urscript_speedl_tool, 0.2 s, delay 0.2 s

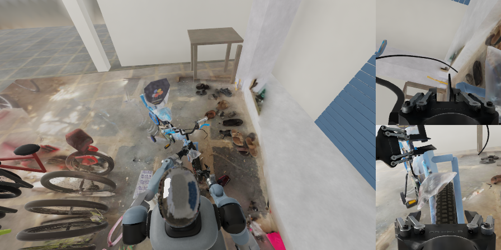R 78 1258 636, -35 34 87, 94 13 32, 81. L 6 1152 789, 67 10 74, 11 97 -23, 25. Camera 1670, -2 74 67, 100 3 0

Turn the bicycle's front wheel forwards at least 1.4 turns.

speedl(in_tool([0.000, 0.000, 0.000, 0.00, 0.00, 0.00]), a=5) # right
rq_move(57) # right
speedl(in_tool([0.000, 0.000, 0.000, -0.01, -0.02, 0.00]), a=5) # left
rq_move(255) # left
